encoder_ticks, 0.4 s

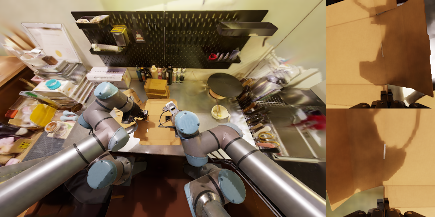R joints 113 -111 139 -145 -97 18, 329 -48 189, 46 6 -89, -7 100 3, 3. L joints 53 -116 137 -126 -104 -35, 318 147 189, 6 -35 -94, 6 94 -35, 3. Camera 76 1 748, 49 5 -87, 7 -100 -2
3336,789,3631,402,949,2258,3,2650,731,3603,616,863,1649,3

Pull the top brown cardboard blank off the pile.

2985,572,3759,465,1059,2030,0,2482,928,3510,482,896,1585,0
